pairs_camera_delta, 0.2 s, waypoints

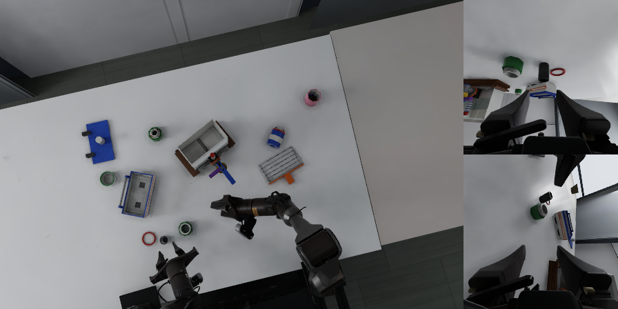R -38 180 1423, -86 10 50, -48 -49 -73, 60. L -202 306 1380, -37 -49 79, -83 55 -5, 50. Camera 1499, 0 -15 -99

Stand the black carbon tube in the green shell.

R: position x=-3 y=-5 z=-8 rotation rx=+0.5 ry=-1.5 rz=+0.4 grip=+1 | L: position x=-5 y=+2 z=+8 rotation rx=-1.0 ry=-1.2 rz=+1.0 grip=-1
